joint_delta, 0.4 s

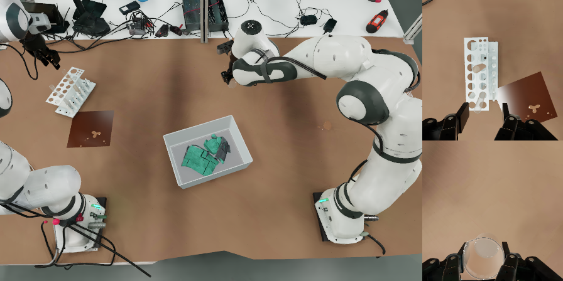R joints 36 25 2 -106 -5 141 14, 549 -111 178, 19 10 -98, 45 -89 0, 50. L joints 14 4 -3 -115 0 120 33, 559 652 280, 3 -1 -100, -36 -93 0, 47. Camera -236 19 1145, 44 -2 -90, -3 -100 1

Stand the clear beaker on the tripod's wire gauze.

R458382457346512534507459 L500493500494499499501499
